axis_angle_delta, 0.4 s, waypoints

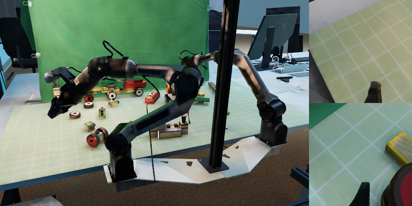R 557 -247 68, 52 -47 -71, -66 -75 0, 79. L 111 475 189, 38 64 -67, 85 -52 -2, 52. Camera -689 424 499, 88 -31 -36, -33 -94 0

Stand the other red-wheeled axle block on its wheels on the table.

right position: 0.1 -0.2 0.1; rotation: 0.72 -0.31 -0.62 0.4; gripper: 7.8
left position: 0.0 0.1 0.3; rotation: 0.95 -0.30 -0.09 0.6; gripper: 5.2
